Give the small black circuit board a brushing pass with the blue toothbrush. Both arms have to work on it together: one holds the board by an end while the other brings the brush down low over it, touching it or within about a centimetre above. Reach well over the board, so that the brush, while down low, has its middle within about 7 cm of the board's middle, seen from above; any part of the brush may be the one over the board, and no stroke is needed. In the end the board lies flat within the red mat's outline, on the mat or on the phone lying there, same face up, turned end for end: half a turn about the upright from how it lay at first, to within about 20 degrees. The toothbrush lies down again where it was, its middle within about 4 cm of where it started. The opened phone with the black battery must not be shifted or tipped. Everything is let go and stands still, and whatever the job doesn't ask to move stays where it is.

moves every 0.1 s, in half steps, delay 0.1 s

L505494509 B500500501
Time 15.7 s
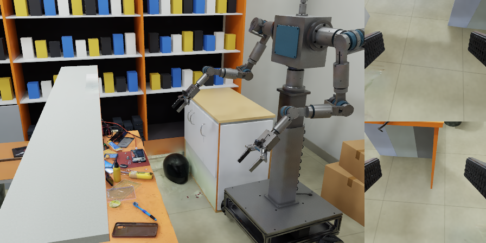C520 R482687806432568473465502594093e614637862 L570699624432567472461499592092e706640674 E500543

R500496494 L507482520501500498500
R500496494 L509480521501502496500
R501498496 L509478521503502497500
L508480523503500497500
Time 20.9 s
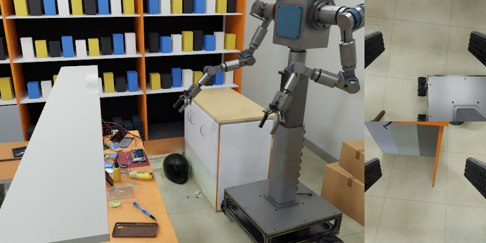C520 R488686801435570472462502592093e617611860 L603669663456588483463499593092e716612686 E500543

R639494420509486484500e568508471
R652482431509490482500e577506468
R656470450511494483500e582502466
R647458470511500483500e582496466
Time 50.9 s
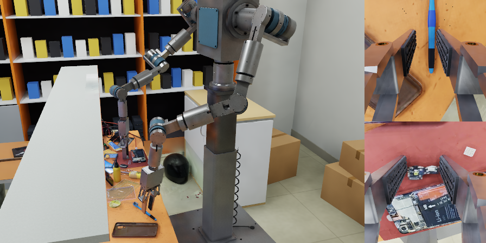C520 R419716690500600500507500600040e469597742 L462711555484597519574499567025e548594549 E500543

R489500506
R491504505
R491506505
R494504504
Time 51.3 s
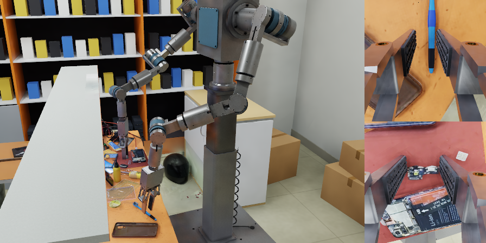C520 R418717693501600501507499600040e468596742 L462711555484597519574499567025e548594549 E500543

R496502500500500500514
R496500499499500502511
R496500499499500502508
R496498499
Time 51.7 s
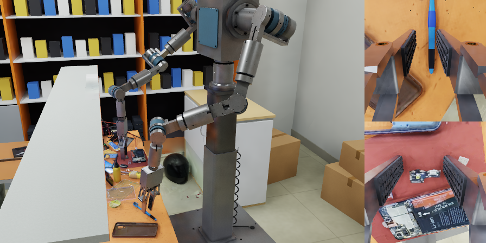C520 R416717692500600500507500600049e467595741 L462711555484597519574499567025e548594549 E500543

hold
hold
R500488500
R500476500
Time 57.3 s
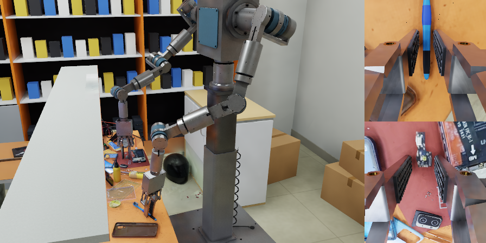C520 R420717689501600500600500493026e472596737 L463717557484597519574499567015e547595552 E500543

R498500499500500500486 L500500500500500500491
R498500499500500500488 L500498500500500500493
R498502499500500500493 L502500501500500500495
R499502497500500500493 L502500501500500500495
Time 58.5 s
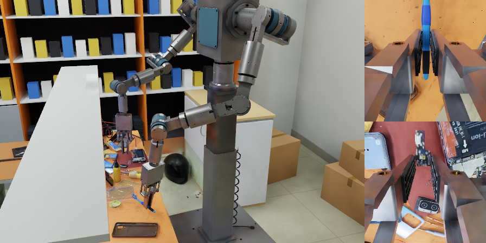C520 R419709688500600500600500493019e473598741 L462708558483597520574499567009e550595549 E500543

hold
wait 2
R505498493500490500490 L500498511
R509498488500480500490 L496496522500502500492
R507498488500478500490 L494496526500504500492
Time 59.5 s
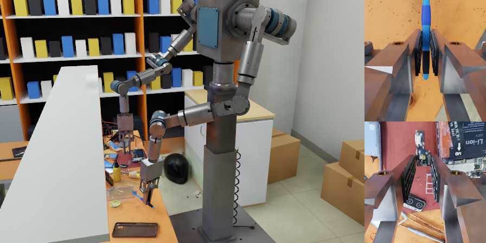C520 R422709686501600501599499514019e473599740 L461707564484597520576499565009e550596551 E500543

R508498486500478500490 L494496526
R509496488498478499490 L494496526
R509496488498480499490 L493496528500504500492
R507498488500480500490 L493496528
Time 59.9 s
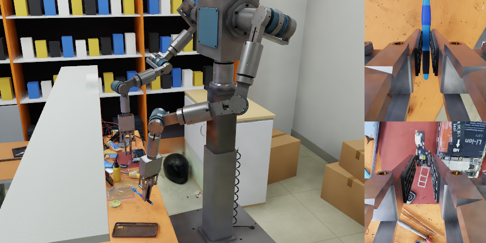C520 R424708683501600500595499531019e473598739 L460706570484597520577499564009e548596553 E500543

R507498488500478500490 L494494526
R509498488500478500490 L494494526500504500492
R509498488500478500490 L493496528
R510496487500478500490 L494496526
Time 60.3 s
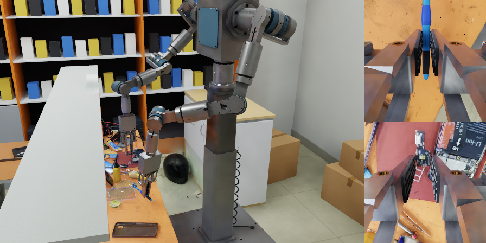C520 R425708681501600500590499544019e474598738 L459705575485597521578499562009e547597555 E500543

R510496487500480500490 L494496526500504500492
R507498488500480500490 L494496526
R507498488500478500490 L494496526
R510496487500478500490 L494494526500504500492
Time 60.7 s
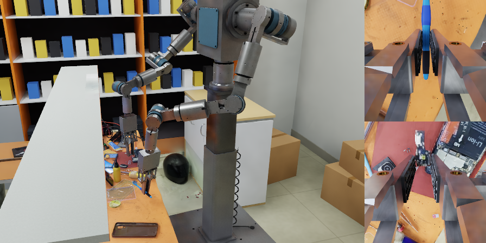C520 R427707679501600500581499558019e474598737 L458705581486597521580499560009e546597557 E500543

R509498488500478500490 L493494528
R507498488500478500490 L494496526
R508496486500478500490 L494496526500504500492
R510496487500480500490 L493496528
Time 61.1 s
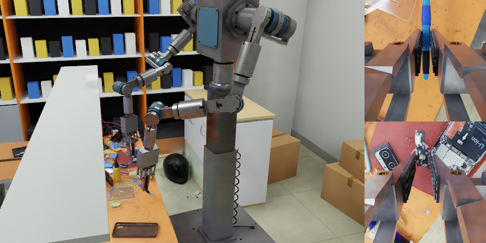C520 R429707676501600500568499573019e474597736 L456704587486597522581498558009e544598560 E500543

R509498488500480500490 L493494528
R507498488500478500490 L494494526500504500492
R507496488500478500490 L494496526
R510496487500478500490 L493496528502502501492
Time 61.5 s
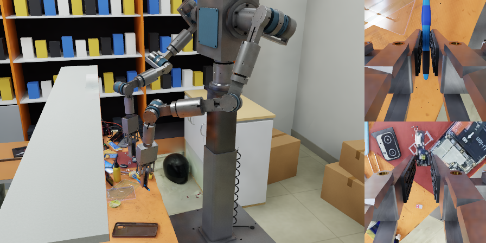C520 R431706673501600501555499583019e474597734 L455703593487597522583498556009e542598563 E500543

R509498488500478500490 L494496526502504501492
R509498488500478500490 L494496526
R507498488500480500490 L493494528500502500492
R508498486500480500490 L494494526500504500492
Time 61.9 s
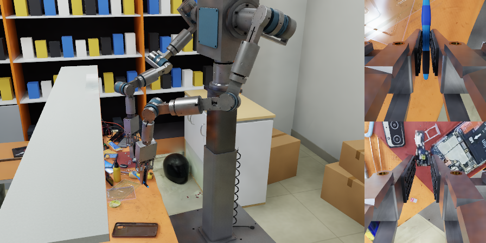C520 R433706671501600501540499591019e474596733 L454702598487596523584498554009e540597565 E500543

R510498487500478500490 L494496526
R509496488500478500490 L493496528
R509496488500478500490 L493494528500504500492
R507498488500478500490 L492494525
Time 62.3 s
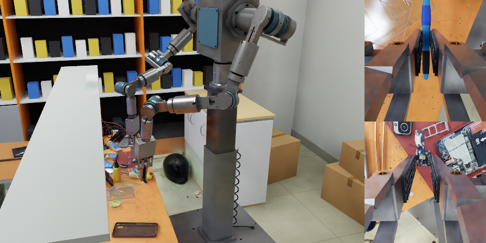C520 R435705668501600501524499597019e474596731 L453701604488597523585498553009e538597568 E500543

R507498488500480500490 L492496525
R510496487500480500490 L493496528500504500492
R510496487500478500490 L493494528
R507498488500478500490 L494494526
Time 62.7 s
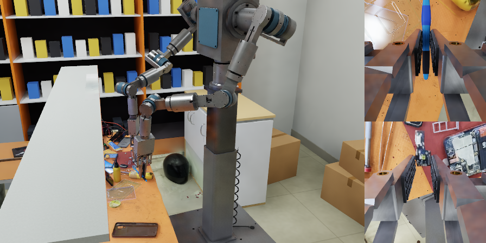C520 R437705666501600501508499600019e474595730 L451701610489597523586498550009e536596572 E500543

R507498488498478499490 L494496526500502500493
R507498488498478499490 L494496526500504500492
R509498488500480500490 L492494527
R510496487499480502490 L493494528500504500492e484488502
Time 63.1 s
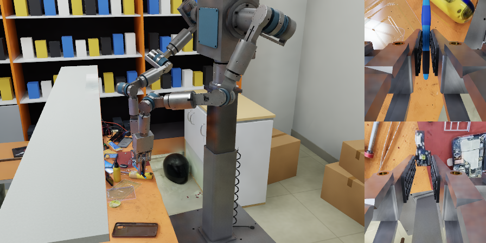C520 R439705663501600501491500600019e474594728 L450700615489597524587498549009e533596575 E500543

R509498488500478500490 L493496528e483488500
R507498488500478500490 L492494525499504502493
R509498488500480500490 L493494528
R509496488500478500490 L494496526
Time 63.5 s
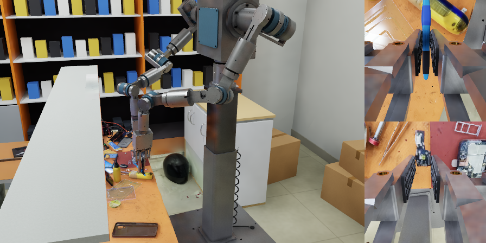C520 R440704662501600501477500597019e475594727 L449699620490597523589498546009e530594576 E500543

R507496488500480500490 L494496526500502500492
R506498491500488500490 L496496516
R506498491500488500490 L495496513500502500492
R504498491500486500490 L495496517
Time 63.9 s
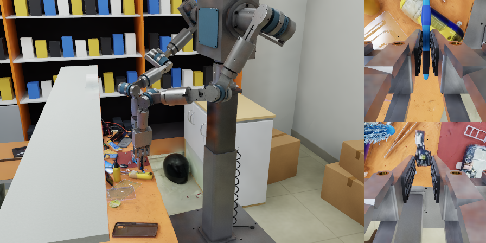C520 R442704659501600501462500593019e475593725 L448699625490597524589498545009e528593579 E500543

R504498491500488500490 L495496517500502500492
R503498497500494500490 L499502514e490492503
R501498498e491498505 L499506513
L499506508
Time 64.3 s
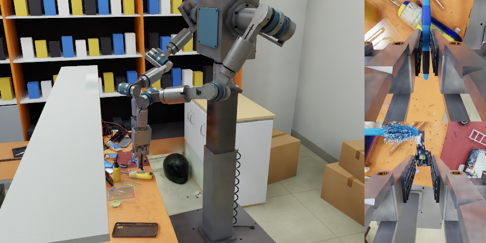C520 R443703657501600501456500590019e475592724 L447699628490597523590499544009e527592581 E500543

L499504508
L498504510
L499504508
L500504506
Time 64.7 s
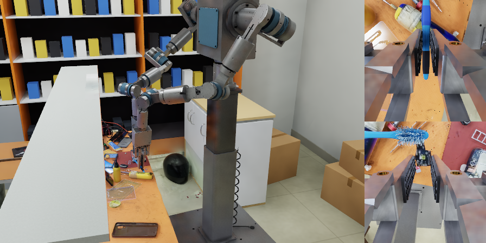C520 R443703657501600500455500589019e474592724 L447700630490597524590498544009e526591582 E500543

L497502507
L497500507
L497498507
L497500507
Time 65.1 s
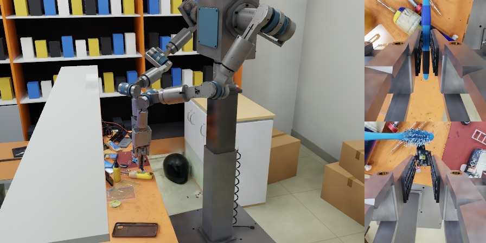C520 R443703657501600500455500589019e474592724 L447701632490597524590498544009e525591584 E500543

L497500507
L498500506
L496500505
L496498505
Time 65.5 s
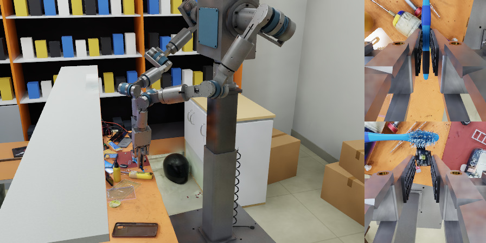C520 R443703657501600500455500589019e474592724 L447701633490597524590498544009e525590585 E500543

L497498507
L498500506
L496498505
L496498505
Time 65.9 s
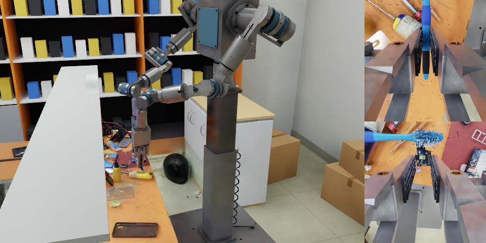C520 R443703657501600500455500589019e474592724 L446701634490597523590498544009e524589586 E500543

L499498504
hold
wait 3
L504496489
L506492479
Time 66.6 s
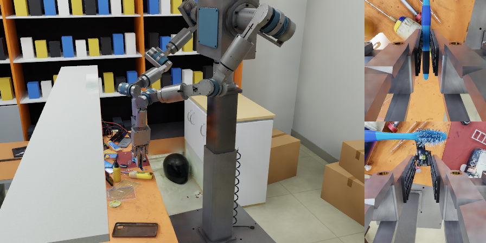C520 R443703657501600500455500589019e474592724 L445700634490597524590499544009e523589586 E500543

L503490475
L504492474
R495502507500494500490 L504496474
R492502514500490500490 L507502472500498500492
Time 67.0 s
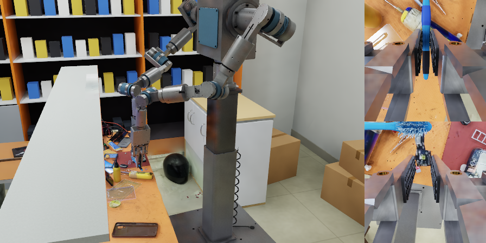C520 R443703657501600500455500589019e474592725 L445698629489597523590499544009e525591582 E500543

R492502516500490500490 L508504473
R490502515500488500490 L508504473500496500493
R489502517500488500490 L506502474
R490502515500490500490 L507502472500498500493
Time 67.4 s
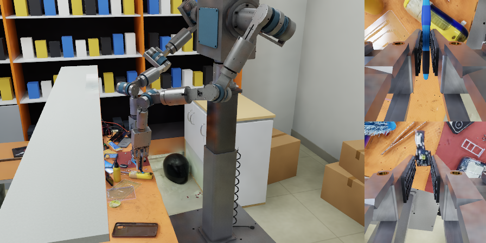C520 R439703660500600500447500585019e472593727 L447699624489597523589500546009e528592578 E500543

R492502516500490500490 L507502472500496500493
R492500516500490500490 L507504472
R492502516500490500490 L508504473500498500493
R490502515500488500490 L508502473500496500493
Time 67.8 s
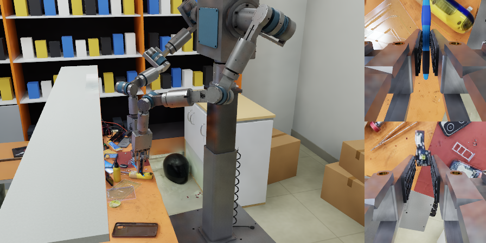C520 R437703663500600500441500581019e471594731 L448699618488597523588500548009e530593574 E500543

R489502517500488500490 L507502472
R492502516500490500490 L506504474501498498492
R492502516500490500490 L506502474501496498493
R490500515500488500490 L507502472
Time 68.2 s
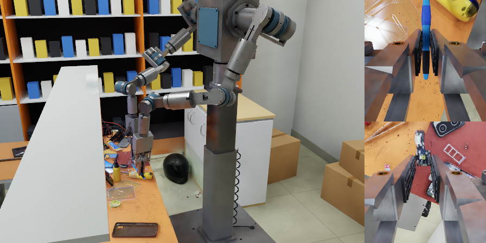C520 R435704666500600500435500576019e470594733 L449700613488597523587499549009e532594571 E500543

R490500515500488500490 L507504472500498500493
R492502516500490500490 L507502472
R492502516500490500490 L507502472500496500493
R490502515500490500490 L506502474
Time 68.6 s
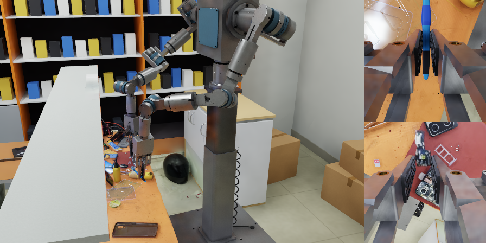C520 R433704670500600500428500569019e468595737 L451701606488597522586499551009e535594567 E500543

R490502515500490500490 L508504475500498500493
R490502515500488500490 L508504475500496500492
R490502515500488500490 L507502472
R490500515500490500490 L507502472
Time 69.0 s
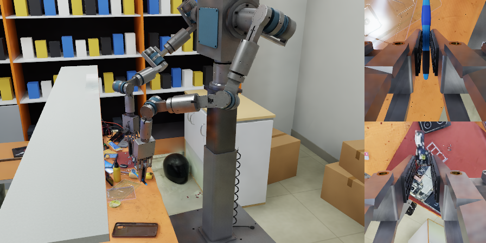C520 R431705674500600500422500562019e467595739 L452701600487597522584499553009e537595564 E500543

R492500516500490500490 L507502472500496500493
R492502516500490500490 L506502474
R490502515500490500490 L506504474
R490502515500488500490 L506502474500498500493
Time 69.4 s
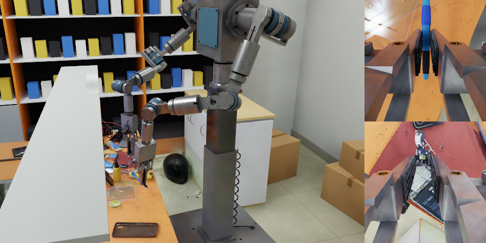C520 R429705677500600500417500556019e466595742 L453702595487597522583499555009e539595561 E500543

R490502515500488500490 L507502472500496500493
R490500515500490500490 L507502472
R490500515500490500490e505504509 L508502475500496500493
R490502515500490500490e505506509 L508504475
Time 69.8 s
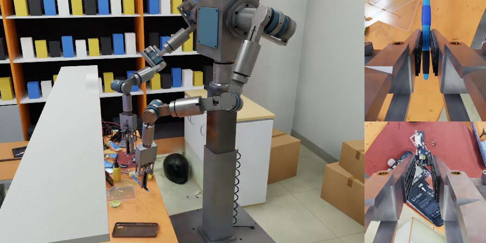C520 R427705680500600500412500548019e465595745 L455702589487597522582499557009e541595558 E500543

R492502516500490500490 L507504472500498500493
R492502516500488500490 L507502472500496500493
R492502516500488500490 L506502474
R490502515500490500490 L506502474500498500493
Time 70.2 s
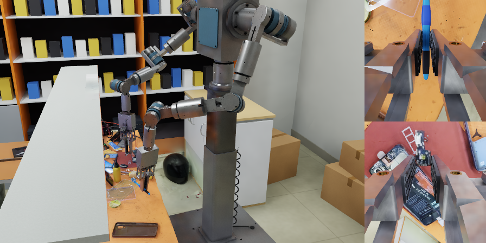C520 R425706683500600500409500541019e465596747 L456703584486597521581499559009e543595556 E500543

R490502515500490500490 L506502474500496500493
R490500515500490500490 L507502472
R490502515500490500490 L507502472500498500493
R490502515500488500490 L506502474500496500493
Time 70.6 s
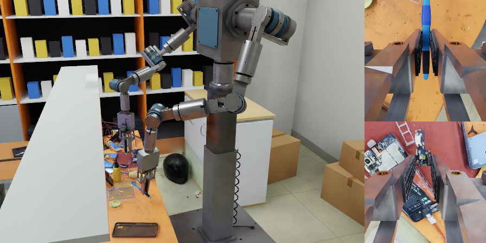C520 R423707687500600500406500533019e464596750 L457704577486597521579499561009e545595553 E500543

R492502516500488500490 L506504474
R492500516500490500490 L507504472500498500493
R490500515500490500490 L507502472500496500493
R490502515500490500490 L506502474
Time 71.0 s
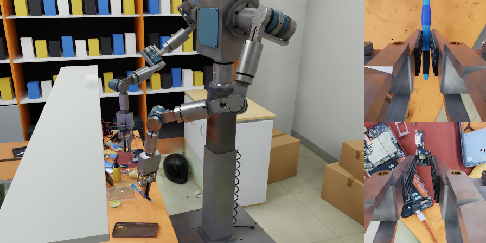C520 R421707691501600500403501524019e464596752 L458704572485597521578499563009e547594551 E500543

R490502515500490500490 L506502474500498500493
R490502515500488500490 L506502474502496501493
R490504515500488500490 L508502473
R490506513500490500490 L508502473500498500492
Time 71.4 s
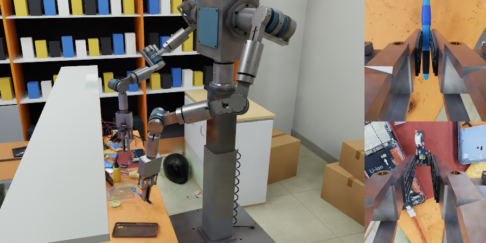C520 R420708694501600500401501515019e463596754 L460705566484596521577499564009e548594548 E500543

R491508512500490500490 L506504474500496500493
R494510510500490500490 L506504474
R497506507e509506499 L504502484
R497506503500496500490 L503506488500498500493
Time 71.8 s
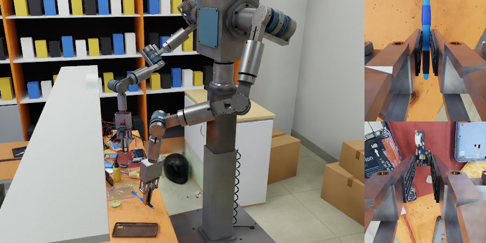C520 R417709696500600500400500508019e462596755 L461706561484597521575498566009e549593547 E500543

R499512504500494500490 L503512486
R499510504 L503510488500498500493
R499510502 L500510494
R500510500 L500512496
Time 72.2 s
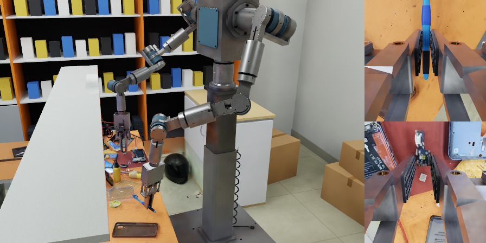C520 R415711698500600500400500506019e463596754 L463709558484597520574498567009e549593547 E500543

R500508500 L501512496
R500506500 L501510496
R501506498 L501510498
R501508498 L498508499
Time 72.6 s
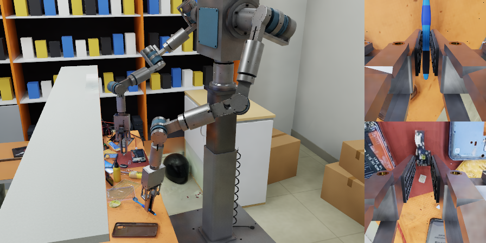C520 R415713698500600500400500506019e463596753 L463711557484597520574498567009e549593547 E500543

R501506498 L497508501
R500504500 L499508502
R501504498 L500506500
R501504498 L500506500
